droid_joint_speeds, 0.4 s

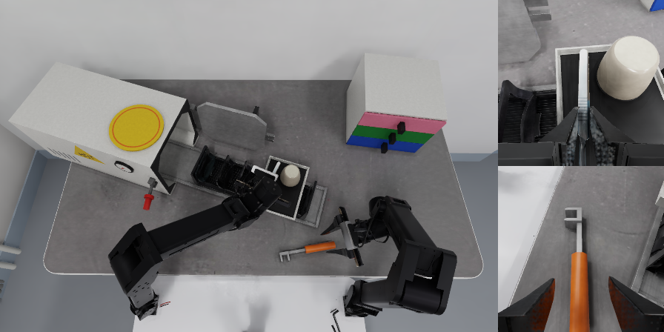R joints -15 87 42 -69 -43 -127, 170 -231 67, -14 73 -67, 98 18 0, 50. L joints -53 104 72 -12 -23 -20, 339 -55 120, 67 -31 -67, -41 -91 0, 10. Camera -3 3 982, 42 0 -91, 0 -100 0

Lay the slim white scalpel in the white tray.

[0.00, 0.00, 0.00, 0.00, 0.00, 0.00, 0.44, 0.00, 0.05, -0.06, 0.12, 0.00, 0.00, 1.00]
